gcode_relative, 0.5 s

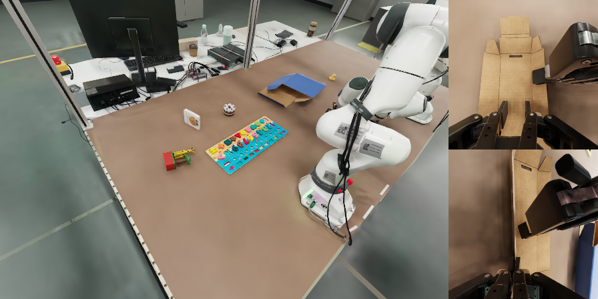R 173 -24 17, 69 15 -71, 69 16 71, 3. L 200 34 17, 9 -41 -91, -98 -21 0, 29. Camera -58 1153 752, 48 -46 -75, -63 -77 8

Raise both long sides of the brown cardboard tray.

T1 G91 G1 X12.2 Y-1.7 Z3.1 A-1.7 B8.3 C-1.8 S0.0
T2 G91 G1 X30.4 Y29.5 Z31.8 A-5.1 B-1.0 C-3.0 S47.2
